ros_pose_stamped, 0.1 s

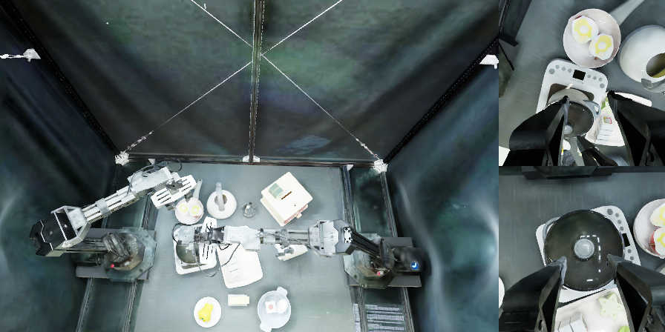R 18 194 155, 2 61 -79, 100 -4 0, 41. L 154 254 202, -1 0 -100, 58 -82 -1, 40. Camera -196 14 1241, 44 0 -90, 2 -100 2
right_pose: {position: {x: 0.0176, y: 0.1945, z: 0.1545}, orientation: {x: -0.683, y: -0.656, z: -0.231, w: 0.223}}
right_gripper: {position: 0.0411}
left_pose: {position: {x: 0.1539, y: 0.2544, z: 0.2019}, orientation: {x: -0.953, y: -0.302, z: 0.003, w: 0.004}}
left_gripper: {position: 0.0404}

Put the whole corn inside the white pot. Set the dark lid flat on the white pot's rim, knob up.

right_pose: {position: {x: 0.0151, y: 0.1624, z: 0.1737}, orientation: {x: -0.683, y: -0.658, z: -0.228, w: 0.220}}
right_gripper: {position: 0.0416}
left_pose: {position: {x: 0.1541, y: 0.2541, z: 0.2020}, orientation: {x: -0.953, y: -0.302, z: 0.003, w: 0.003}}
left_gripper: {position: 0.0396}
